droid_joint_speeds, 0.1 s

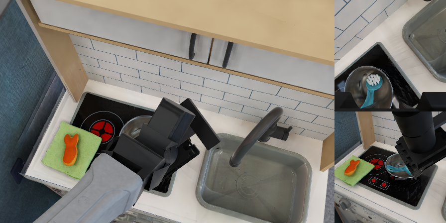R joints -17 95 64 -31 -3 23, 352 -78 141, 46 -9 -88, -57 -79 -22, 35. Camera 159 -163 823, 40 12 -91, 29 -96 0

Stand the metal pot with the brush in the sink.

[-0.07, -0.02, -0.08, 0.07, -0.05, -0.10, 0.51]
